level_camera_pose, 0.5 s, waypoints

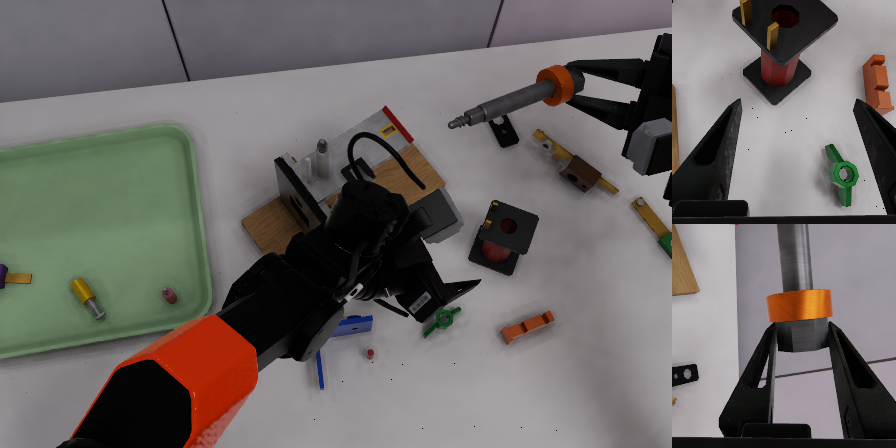R 240 686 418, -91 18 37, 4 -86 51, 31. L 129 834 279, 79 53 31, 41 -8 -91, 68. Camera 912, 0 93 36, 100 0 0
R560671354409518537504414551031 L532708320579553531541492409068

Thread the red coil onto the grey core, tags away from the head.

R560671354409518536504414551000 L535711324580551532539498408067
